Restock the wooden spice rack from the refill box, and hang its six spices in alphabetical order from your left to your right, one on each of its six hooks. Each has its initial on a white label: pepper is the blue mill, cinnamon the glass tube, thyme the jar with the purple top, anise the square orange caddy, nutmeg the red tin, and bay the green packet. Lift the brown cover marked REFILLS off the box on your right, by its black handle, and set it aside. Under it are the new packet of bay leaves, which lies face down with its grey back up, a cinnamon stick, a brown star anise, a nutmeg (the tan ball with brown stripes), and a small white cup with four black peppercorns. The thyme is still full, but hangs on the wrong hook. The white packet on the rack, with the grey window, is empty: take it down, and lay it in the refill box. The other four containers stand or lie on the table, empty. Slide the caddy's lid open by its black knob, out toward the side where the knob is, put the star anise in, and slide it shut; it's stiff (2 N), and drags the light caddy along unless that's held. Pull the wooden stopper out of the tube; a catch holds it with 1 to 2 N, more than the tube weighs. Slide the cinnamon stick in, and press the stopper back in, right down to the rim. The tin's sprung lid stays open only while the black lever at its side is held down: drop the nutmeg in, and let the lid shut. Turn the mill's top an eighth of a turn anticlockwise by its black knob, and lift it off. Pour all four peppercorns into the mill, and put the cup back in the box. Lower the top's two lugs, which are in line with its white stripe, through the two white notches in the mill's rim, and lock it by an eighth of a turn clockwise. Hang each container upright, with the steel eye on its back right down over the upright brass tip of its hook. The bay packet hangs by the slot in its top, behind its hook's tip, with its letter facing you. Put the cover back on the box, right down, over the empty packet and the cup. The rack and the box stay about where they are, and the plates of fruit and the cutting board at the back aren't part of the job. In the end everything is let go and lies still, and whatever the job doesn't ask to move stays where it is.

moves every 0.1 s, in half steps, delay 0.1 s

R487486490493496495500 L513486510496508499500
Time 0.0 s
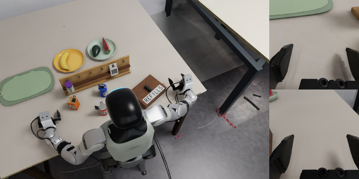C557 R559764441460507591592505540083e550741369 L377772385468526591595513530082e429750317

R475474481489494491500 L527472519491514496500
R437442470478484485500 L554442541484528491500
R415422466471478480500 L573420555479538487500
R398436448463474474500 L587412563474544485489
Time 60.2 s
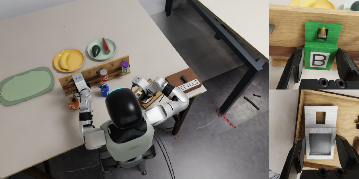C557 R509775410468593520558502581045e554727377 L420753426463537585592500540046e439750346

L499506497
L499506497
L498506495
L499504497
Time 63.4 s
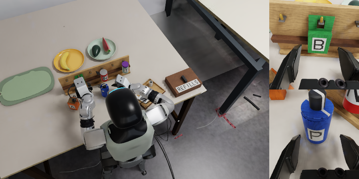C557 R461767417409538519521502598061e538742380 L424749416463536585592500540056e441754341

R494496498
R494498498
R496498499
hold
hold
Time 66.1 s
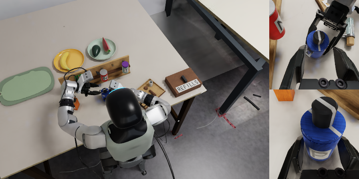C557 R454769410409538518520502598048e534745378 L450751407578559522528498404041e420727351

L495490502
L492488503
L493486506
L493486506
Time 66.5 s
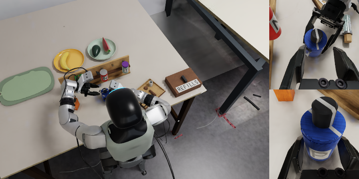C557 R454769410409538518521502598048e534745378 L450751407579559518525497403041e421727353

L493488506
L496488505
L496490505
L497494503
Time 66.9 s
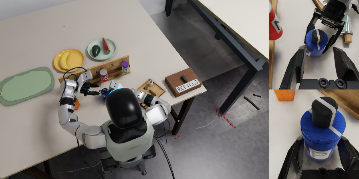C557 R454769410409538518521502598048e534745378 L449751407579559519525497403041e421726353

L499496502
hold
hold
L521516506
L542532513
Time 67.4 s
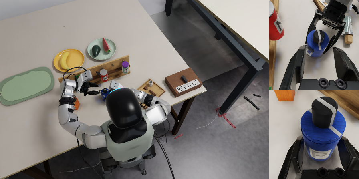C557 R454770410409538518520502598048e534745378 L449750408579558520526498403041e421726353

L551540512
L546544508
L528530505
L515518500
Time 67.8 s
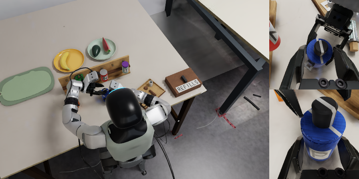C557 R454770410409538518520502598048e534745378 L457755410579557520526499403041e423729354

L505512498497500501460
L504510495497500501460
L504510495497502501474
L503510497497500501479
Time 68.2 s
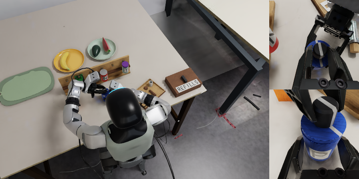C557 R454770410409538518521502598048e534745378 L458755410579558520525499403021e424730354

L501510496497500501479
L503508497497500501479
L503508499497490501490
L503508499498480499490
L502506501498464499490
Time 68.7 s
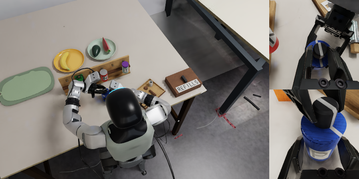C557 R454770410409538518521502598048e534745378 L458755410578558522528500404021e423730353

L501506503496454499490e476512458
L501504503496450499490e482514460
L502506501496450499490
L499506502498450499490
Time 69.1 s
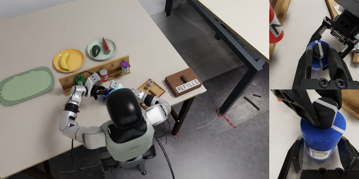C557 R454770410409538519521502598048e534745378 L458755410571557542551499414021e420733347

L497506501497448501490
L496506500496448500490
L496506500496448500490
L494508498496458500490
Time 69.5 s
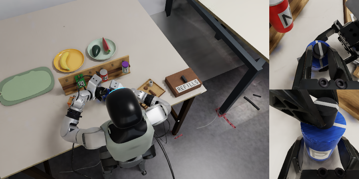C557 R454770410409538519521502598048e534745378 L458755411557557559572500431021e420737342

R498500495 L493508497496466500490
R498500495 L495508496496482500490
R498500495 L495508496496492500490
R498500495 L498500495
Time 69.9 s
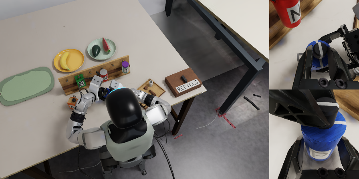C557 R454770411410538520522501598048e534745378 L457755412543557570585500448021e425742342

L497492497
L497484497
L499476497
R502502505 L502470501
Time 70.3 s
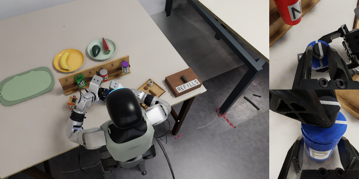C557 R454769409409538517519502598048e534745378 L457755411541560568586498449021e425742343

R503502508 L503464503
R503502508 L503472503
R503502508 L503480503
R503500508 L504490501
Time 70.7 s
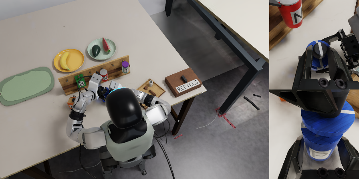C557 R453769409409537517519502598048e534745378 L457752411541560568586498449021e425741345

R504500506 L504490501
R502500505 L502492501
L502494501
hold
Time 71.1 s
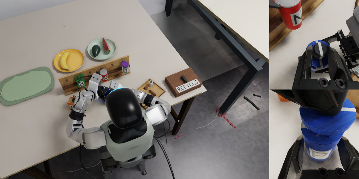C557 R453769409409537517519502598048e534745378 L457751411542559569586499449021e425741345

hold
hold
hold
R500500500500500500514 L481498484
